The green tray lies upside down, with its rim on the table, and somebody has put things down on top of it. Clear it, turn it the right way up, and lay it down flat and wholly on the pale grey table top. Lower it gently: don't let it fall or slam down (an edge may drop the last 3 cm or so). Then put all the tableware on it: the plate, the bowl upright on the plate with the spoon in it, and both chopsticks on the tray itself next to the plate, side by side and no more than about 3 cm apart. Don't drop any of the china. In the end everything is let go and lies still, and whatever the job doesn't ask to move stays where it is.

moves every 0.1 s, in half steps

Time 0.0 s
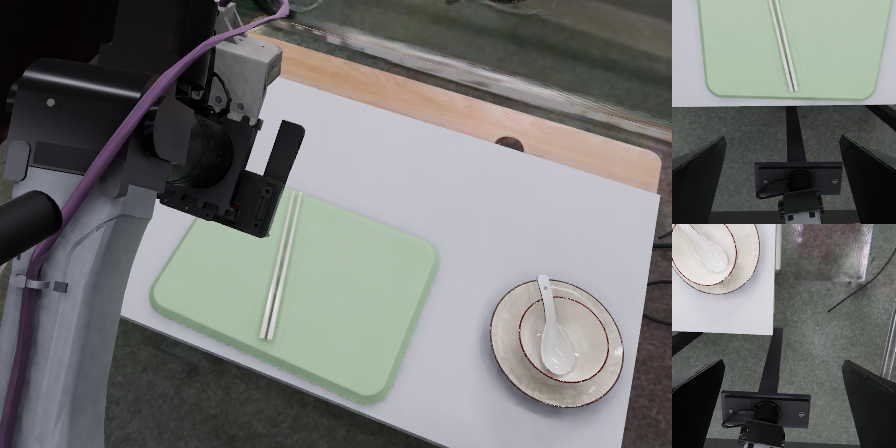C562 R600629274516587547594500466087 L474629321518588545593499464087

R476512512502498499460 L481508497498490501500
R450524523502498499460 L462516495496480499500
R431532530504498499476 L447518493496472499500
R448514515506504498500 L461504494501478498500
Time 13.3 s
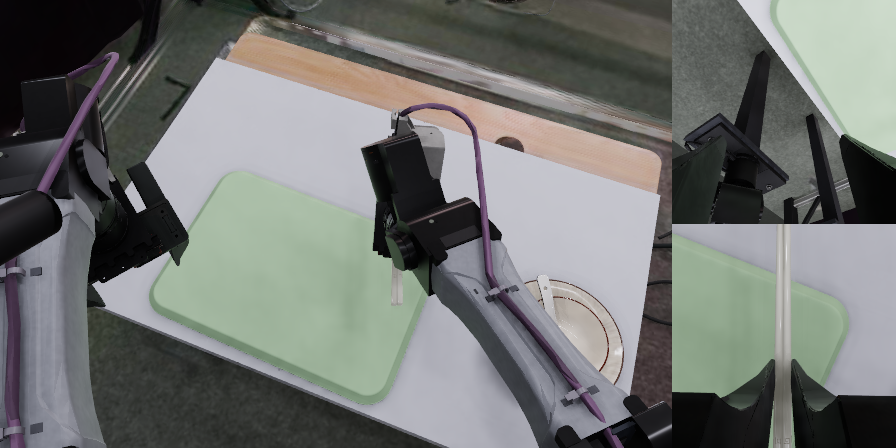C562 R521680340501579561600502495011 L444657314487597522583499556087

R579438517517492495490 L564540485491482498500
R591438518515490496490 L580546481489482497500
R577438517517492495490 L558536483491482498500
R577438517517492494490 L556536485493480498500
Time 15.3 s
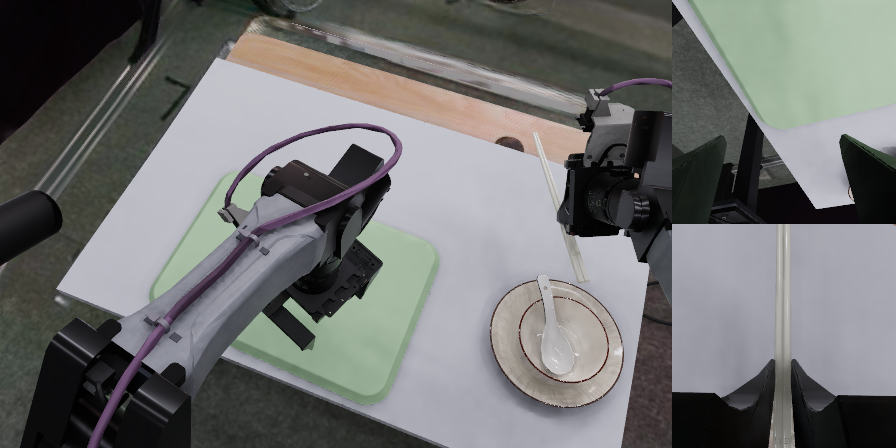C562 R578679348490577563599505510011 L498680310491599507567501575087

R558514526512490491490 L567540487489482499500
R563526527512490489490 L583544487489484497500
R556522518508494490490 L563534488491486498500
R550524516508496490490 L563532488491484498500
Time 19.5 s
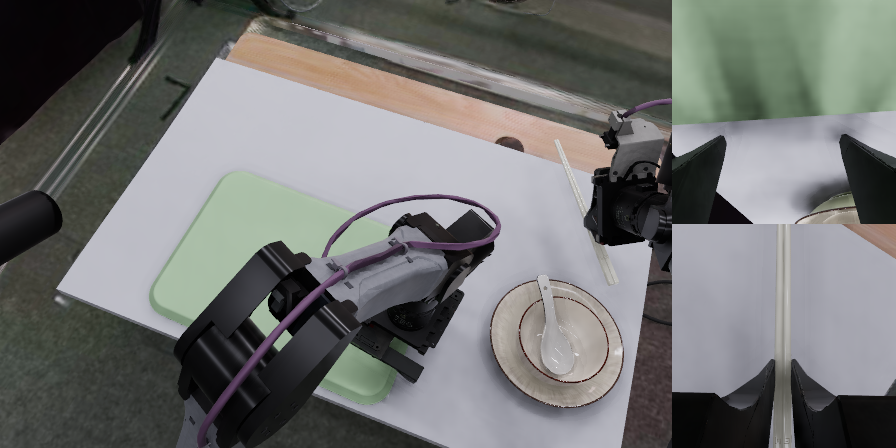C562 R591690352489574567599500516011 L530706307496600496553505585087

L478506510
L471506509
L452506506501504502500
L432506501501506504500
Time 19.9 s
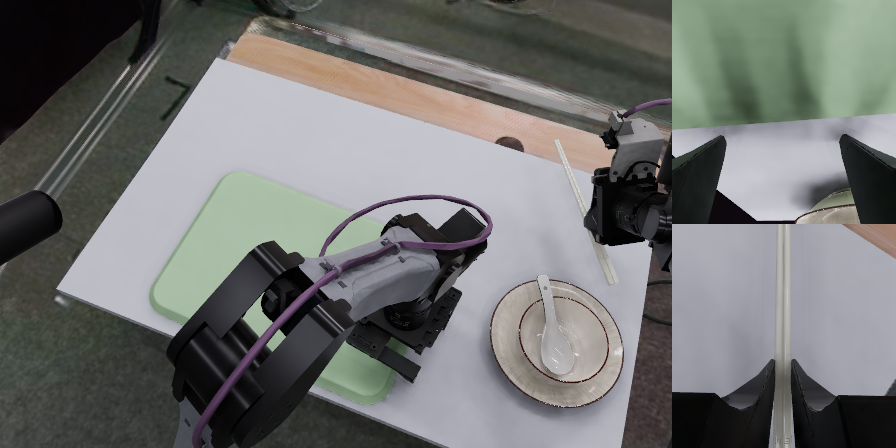C562 R591690352489574567599500516011 L528706307500600496554504584087

L409506499504508507500
L395506494503512510500
L387506496503514512500
L384506499505516511500
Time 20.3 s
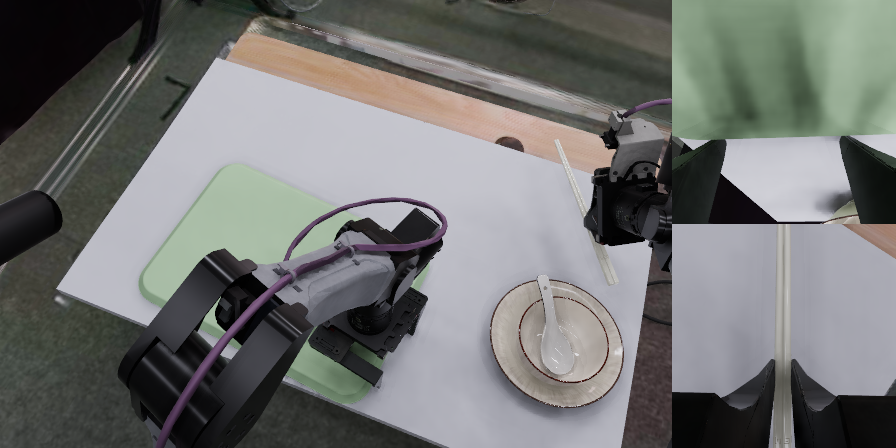C562 R591690352489574567599500516011 L516706305501600495555504583087

L383506503507518511500
L382506506507518513500
L382506508507522513500
L381506510505524513500
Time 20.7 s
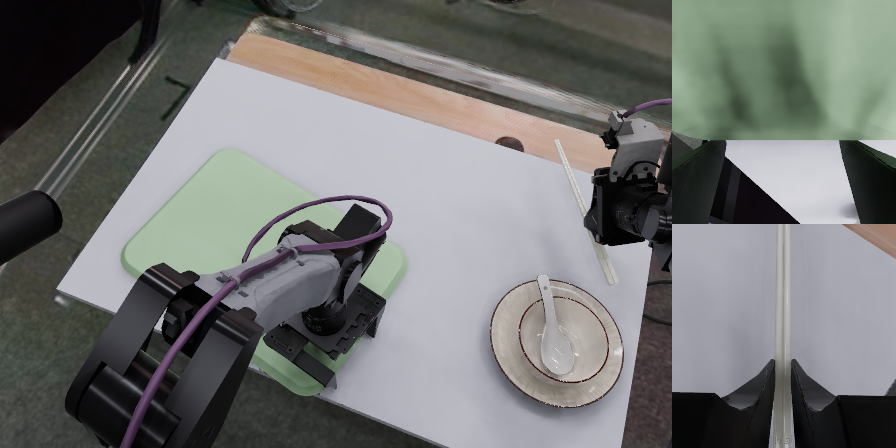C562 R591690352489574567599500516011 L502706304502600495560503580087

L379504513506528515500
L379504513508532514500
L377504513508534514500
L376504516508536516500
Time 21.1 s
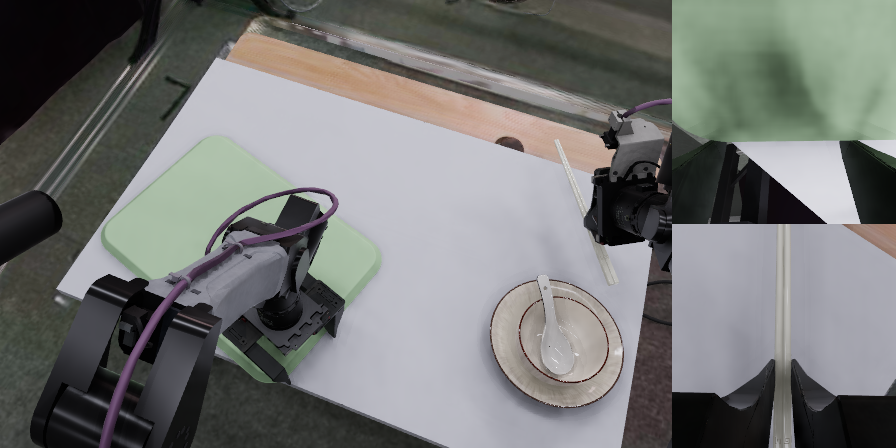C562 R591690352489574567599500516011 L488706306502600495568502573087

L379504519506536517500
L379504521506538517500
L405502514506530517500
L413502514506528517500
